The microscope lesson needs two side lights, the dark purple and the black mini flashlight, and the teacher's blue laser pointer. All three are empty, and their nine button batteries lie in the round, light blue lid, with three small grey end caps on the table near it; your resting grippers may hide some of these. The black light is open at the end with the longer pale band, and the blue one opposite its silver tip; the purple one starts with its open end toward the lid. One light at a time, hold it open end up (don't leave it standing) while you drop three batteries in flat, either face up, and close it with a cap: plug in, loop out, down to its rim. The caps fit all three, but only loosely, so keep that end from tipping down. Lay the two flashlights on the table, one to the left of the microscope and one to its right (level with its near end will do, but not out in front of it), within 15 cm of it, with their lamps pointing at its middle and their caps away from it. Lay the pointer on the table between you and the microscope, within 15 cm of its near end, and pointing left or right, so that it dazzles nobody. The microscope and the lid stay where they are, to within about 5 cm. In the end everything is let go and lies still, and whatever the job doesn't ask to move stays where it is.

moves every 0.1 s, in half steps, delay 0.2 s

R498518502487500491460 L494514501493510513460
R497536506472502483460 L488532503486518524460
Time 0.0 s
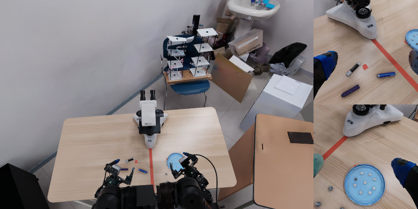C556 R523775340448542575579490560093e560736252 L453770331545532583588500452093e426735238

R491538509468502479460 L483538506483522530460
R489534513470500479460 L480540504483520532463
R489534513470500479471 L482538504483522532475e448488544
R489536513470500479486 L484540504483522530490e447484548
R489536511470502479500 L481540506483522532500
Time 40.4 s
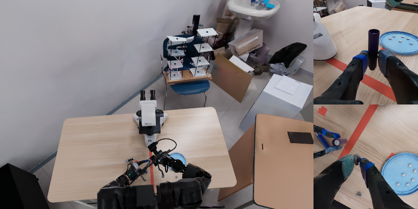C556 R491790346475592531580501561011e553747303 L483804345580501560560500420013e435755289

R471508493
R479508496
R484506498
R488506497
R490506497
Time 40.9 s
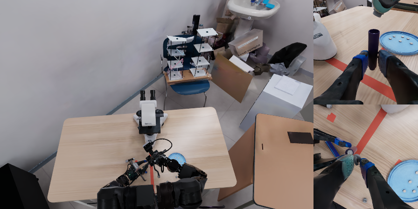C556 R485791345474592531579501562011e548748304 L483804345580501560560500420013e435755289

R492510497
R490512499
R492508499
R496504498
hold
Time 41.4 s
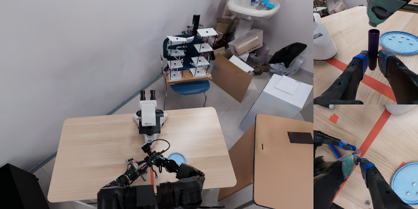C556 R483793345475592531579501562011e546749305 L483804345580501560560500420013e435755289

hold
hold
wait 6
R498504500
R498508500
R502508498
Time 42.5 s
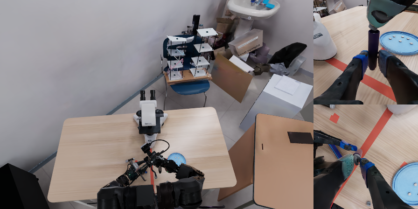C556 R482793345475592531579501562011e545749305 L483804345580501560560500420013e435755289

R506508495
R505506493
R503506490
R505504491e500508484
R507504491e500508484
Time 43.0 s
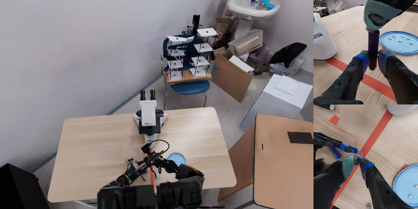C556 R482794345474591531579501561011e545749304 L483804345580501560560500420013e435755289

R507504491496502496490
R507504493493502495490
R504502496483500488490
R506504495472500481490
R502502500469500477490
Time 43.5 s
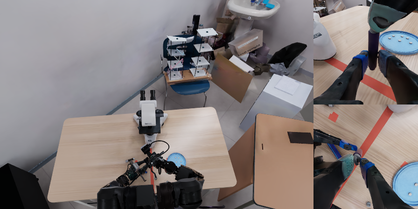C556 R483795344477593530579500562011e544750304 L483804345580501560560500420013e435755289

R502502502469500477490
R500502504469500477490
R500502504471500477490e460458561
R502502504482500484490e481466544
R504500504495500492490
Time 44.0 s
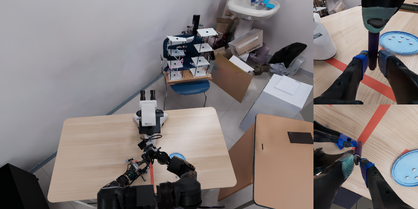C556 R482795344494600506579501561011e534747313 L483804345580501560560500420013e435755289

R504500500
R504502498
R504502498
hold
hold
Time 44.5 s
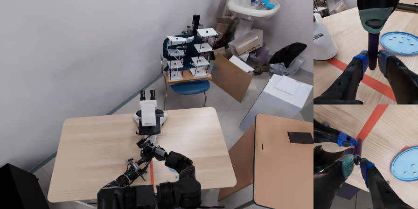C556 R482795345498600501579501561011e532743318 L483804345579501561561500421013e435755289

R502500500500500500514
R500500500500500500510
R500500500500500500507
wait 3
R498506500
R498512500498500498500
R498516502
R496512500498500498500e498484516
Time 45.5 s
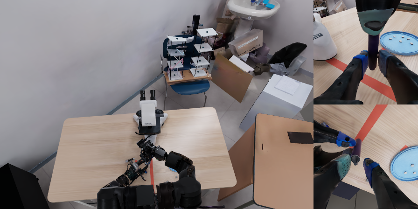C556 R482796345499600501579500561021e532743318 L483804345580501561561500420013e435755289

R498506500e504484516
R503500508
R503500506502500500479
R502500504500500500479
R498500502500500502488
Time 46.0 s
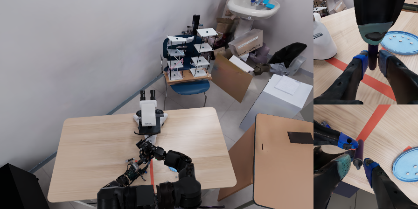C556 R482798345500600499579500562017e531741320 L483804345580501561561500420013e435755289

R498500500500500502488
R498500502500500502488
R498500502
R500500502
R500500500
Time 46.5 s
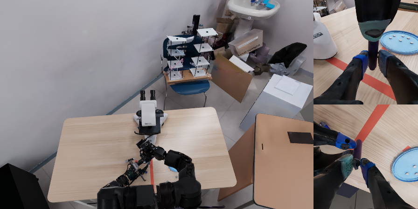C556 R482798345500600499579501561012e531741320 L483804345580501561561500420013e435755289

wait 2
L502498500500500500514
L500498500500500500514
L500498500500500500511
L498502500
hold
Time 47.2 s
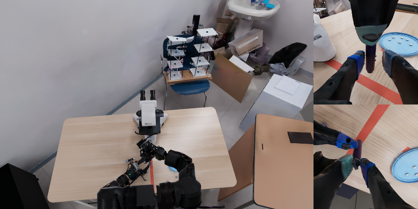C556 R482798345499600499579501561012e531741320 L484803345580500560560500420024e435755289

L496502500
L494504501
L468508487494500505500
L445510474491500509500
L434512467489498511500
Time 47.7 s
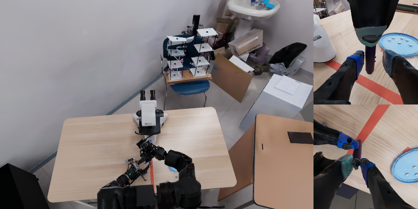C556 R482798345499600499579501561013e532741320 L483803345580501560560500420024e434755288

R519500512506496503490 L462506480480490502500
R539502524513492507490e550492501 L487500495471484493500
R562508530519488510490e573492490 L500494500473484489500
R569512523521484510490 L498496500475486491500
R560510518519488510490 L494498501479488494500
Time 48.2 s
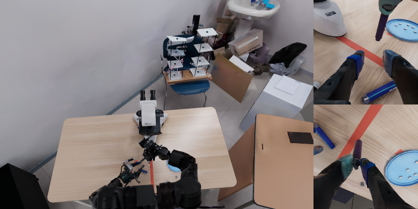C556 R487798348496600505577500564013e538741319 L473805341574514566567489427024e424752281

R556512518519488510490 L494498501479488494500
R557510526521486512490 L496498502477486492500
R555512524517488510490 L496498502481488494500
R552512533519488510490 L494498505481486494500
R549512545523486512490 L491500507477484494500
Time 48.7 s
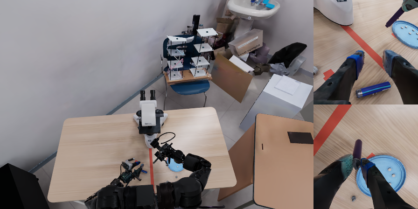C556 R502801354486597521569494572013e554739313 L471806342566525571575472440024e421750276

R542512538517490510490 L494498505479488496500
R545514545517494508490 L495498507481488494500
R537514558519488510490 L493500507479486494500
R534514557517490508490 L493500507481488496500
R539518558519492508507e488510503 L495498507479486494500
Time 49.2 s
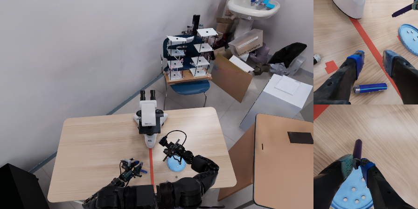C556 R511803364472589535560488579013e561736309 L469806344558536573580459457024e419749274

R531518565521488512500e479512508 L493498509475484495500
R525520550515494508500 L495498507481488496500
R518536522 L493496509481486494500e505502491
R505544511 L491502509473482493500e507504491
R510544497 L489498513469478491500
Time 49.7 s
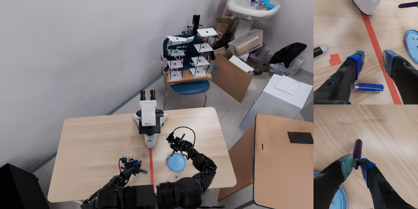C556 R519807377463581546555480581013e559737311 L467806346550548572583449476024e418748273

R521532492 L497496512469478491500
R525530489 L497494512471480491500
R527534489 L498494514473480491500
R523538487 L494492517473478491500e526518499
R519540488 L496494515471478491500e534522498
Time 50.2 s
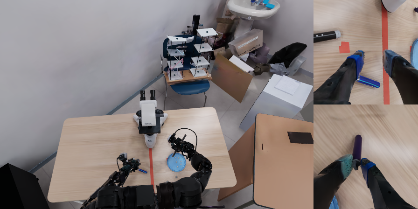C556 R522814378461579548556479580013e554740312 L463808347540565564582443508024e419749272

R513536491 L495494513471478489500
R509530493 L493498509471478491500
R509520491 L490494515471478493515
R513514487 L490494515471478491515e535518522
R509510489 L488496515471478491509e537518524
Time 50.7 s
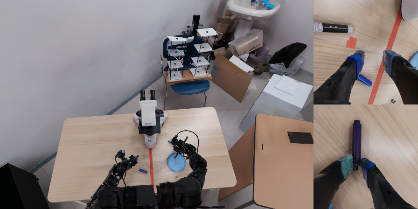C556 R525820378462579547556479580013e549742314 L460808349533580551574445539027e424752274

R503510490 L485500514471476491500
R503508492 L483500512471478493500
R505506491 L483500510469478493500
R503506492 L487500507469478491500e610530532
R501508492 L498500502466472484500
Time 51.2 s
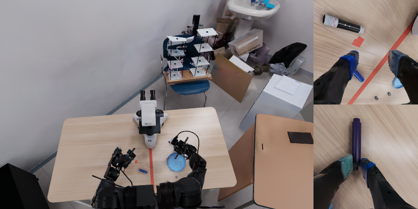C556 R526821377462579547556479580013e548742314 L455808351528590534562456565039e430754281

R501506494 L492500503468472485500
R502504496 L489498505471476489500
R504504496 L494500505470476487500
R502502498 L498500504468476487500
L501500506468478487500
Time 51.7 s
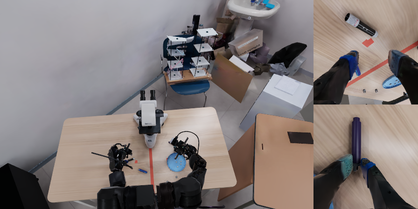C556 R526821376462580547555479581013e548742314 L450809351529595513544475586039e449756292

L505500508470478487500
L505508506483488492500
L513514507495496492500
L506518501
L502516500
